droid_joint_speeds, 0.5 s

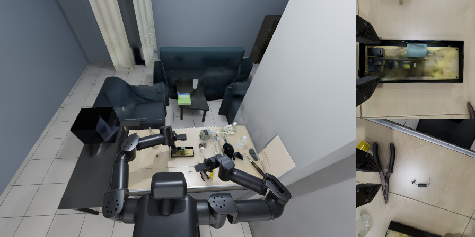R joints -74 -86 86 -147 2 36 63, 324 -240 105, 17 16 -97, 91 37 22, 19. L joints -93 13 -99 -79 41 62 -49, 499 -5 59, -2 -14 -99, -100 -4 3, 56. Camera -90 -58 1208, 64 2 -77, 2 -100 -1

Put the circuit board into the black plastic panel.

[0.00, 0.00, 0.00, 0.00, 0.00, 0.00, 0.00, 0.80, -0.23, 0.07, 0.09, -0.15, -0.03, 0.15, -0.23, 0.45]
